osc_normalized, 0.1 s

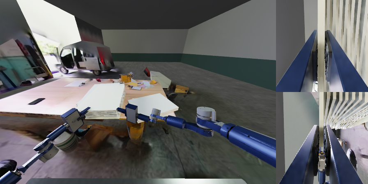R 624 165 193, 40 92 0, 0 0 -100, 5. L 629 427 193, 96 -29 0, 0 1 -100, 5. Base. Camera 109 -1 640, 88 0 -47, 0 -100 0

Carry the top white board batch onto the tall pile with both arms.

[0.001, 0.000, 0.003, -0.002, -0.006, -0.001, -0.04, 0.000, -0.001, 0.004, -0.011, 0.001, 0.002, -0.03, 0.000, 0.000, 0.000]
